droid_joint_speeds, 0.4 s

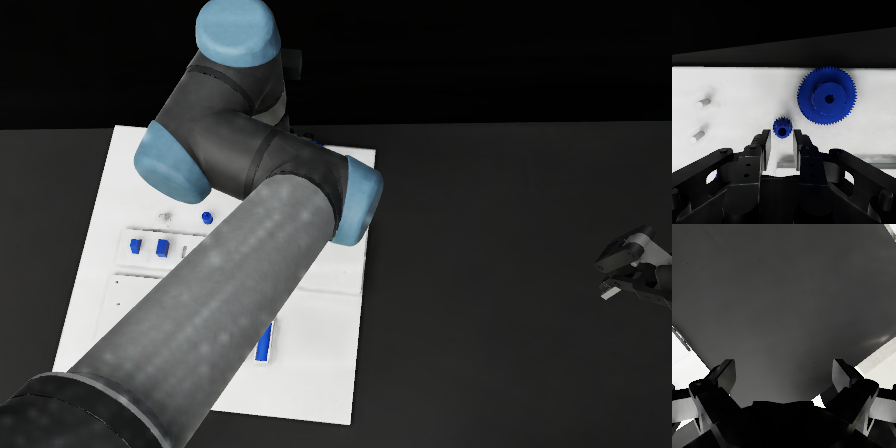R joints -203 -116 115 -90 -91 17, 337 -254 309, 1 -2 -100, -65 -76 1, 85. L joints -206 -62 99 -126 -90 -19, 610 107 60, 0 1 -100, -12 -99 -1, 22. Camera 224 19 848, 36 -1 -93, -2 -100 0

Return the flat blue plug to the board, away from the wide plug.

[0.00, 0.00, 0.00, 0.00, 0.00, 0.00, 0.00, 0.00, 0.00, 0.00, 0.00, -0.01, 0.00, 0.74]
